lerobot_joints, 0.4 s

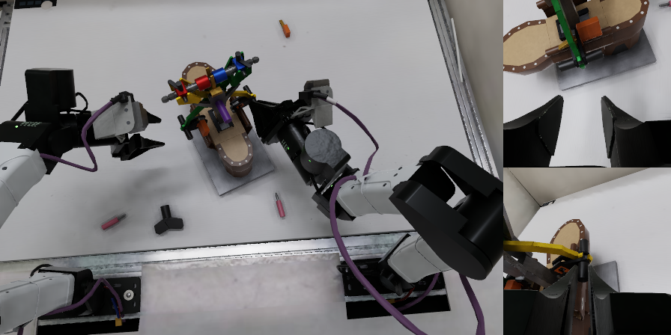R joints 40 93 23 71 16 30, 337 -60 141, 91 41 1, 36 -78 -51, 11. L joints -8 78 50 -26 56 62, 290 139 147, 21 -87 -45, -97 -13 -21, 44. Camera -30 -28 804, 33 -1 -94, -7 -100 -1
{"right_j1.pos": 40.1, "right_j2.pos": 93.1, "right_j3.pos": 22.7, "right_j4.pos": 71.3, "right_j5.pos": 16.1, "right_j6.pos": 30.2, "right_grip.pos": 13, "left_j1.pos": -7.8, "left_j2.pos": 78.1, "left_j3.pos": 50.1, "left_j4.pos": -25.9, "left_j5.pos": 55.9, "left_j6.pos": 62.2, "left_grip.pos": 51}

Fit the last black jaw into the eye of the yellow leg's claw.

{"right_j1.pos": 41.4, "right_j2.pos": 93.8, "right_j3.pos": 23.5, "right_j4.pos": 70.2, "right_j5.pos": 18.7, "right_j6.pos": 27.4, "right_grip.pos": 0, "left_j1.pos": -7.8, "left_j2.pos": 78.1, "left_j3.pos": 50.1, "left_j4.pos": -25.9, "left_j5.pos": 55.9, "left_j6.pos": 62.2, "left_grip.pos": 51}
